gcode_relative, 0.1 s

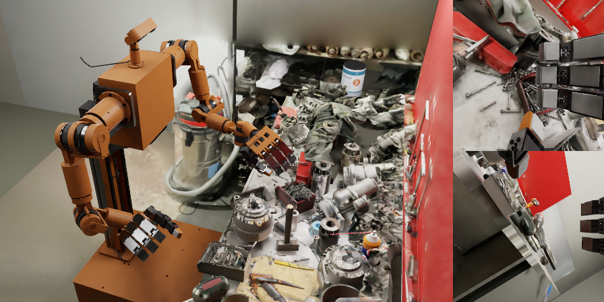R 320 -428 89, 93 -1 -36, 0 100 -2, 114, tips -129 -30 147, -226 -162 111, -204 -195 107, -177 -221 95. L 567 77 93, 36 24 -90, 93 -3 36, 22, tips -133 67 122, -118 90 119, -95 117 119, -71 141 108. Camera 915 -1471 1281, -28 78 -56, 94 34 0

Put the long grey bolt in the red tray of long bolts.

T2 G91 G1 X-12.9 Y-4.3 Z-10.4 A-1.7 B0.1 C3.6 S20.6
